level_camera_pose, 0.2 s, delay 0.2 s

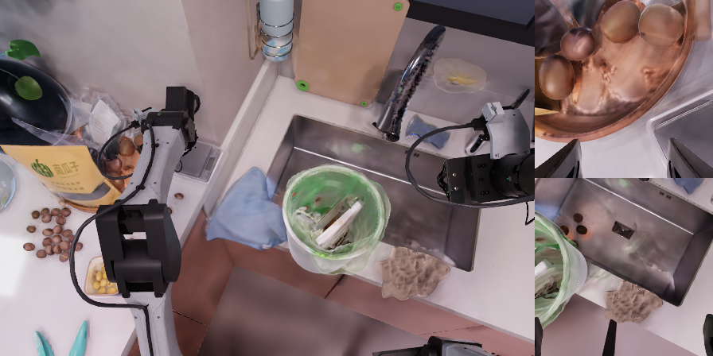R 325 527 265, -4 89 45, 99 -2 12, 98. L -289 741 435, -57 79 22, 65 28 70, 53. Camera 842, -2 89 45, 100 2 0
R581632316496589545599498512098 L428685359443579522565528570053

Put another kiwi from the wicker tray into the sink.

L416686353434575504548537580052
